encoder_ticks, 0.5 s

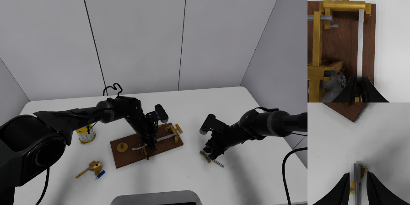R joints 0 98 -41 40 27 -83, 311 -230 64, 28 31 -91, 76 -65 1, 19. L joints -39 125 -91 -14 45 43, 356 -29 67, 9 -33 -94, -96 -29 1, 7. Camera -36 -13 635, 73 -4 -69, -7 -100 -1
2052,3167,1581,2508,2352,1102,19,1600,3466,1010,1887,2564,2538,7

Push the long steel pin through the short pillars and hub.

2052,3167,1581,2508,2352,1102,19,1605,3476,1023,1871,2539,2558,0
